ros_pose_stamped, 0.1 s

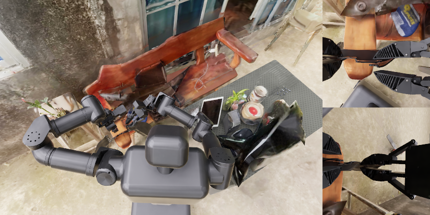R 339 234 104, -50 67 -54, 80 60 0, 20. L 298 312 105, 7 -11 -99, -82 -57 1, 5. Camera -151 22 1223, 49 0 -87, 3 -100 1
right_pose: {position: {x: 0.3395, y: 0.2337, z: 0.1038}, orientation: {x: -0.392, y: -0.785, z: -0.216, w: 0.427}}
right_gripper: {position: 0.0200}
left_pose: {position: {x: 0.2979, y: 0.3124, z: 0.1046}, orientation: {x: 0.885, y: -0.461, z: 0.054, w: 0.031}}
left_gripper: {position: 0.0050}

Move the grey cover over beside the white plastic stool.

right_pose: {position: {x: 0.3484, y: 0.2225, z: 0.1135}, orientation: {x: -0.394, y: -0.785, z: -0.216, w: 0.426}}
right_gripper: {position: 0.0344}
left_pose: {position: {x: 0.3035, y: 0.3329, z: 0.1325}, orientation: {x: 0.904, y: -0.412, z: 0.107, w: 0.044}}
left_gripper: {position: 0.0000}
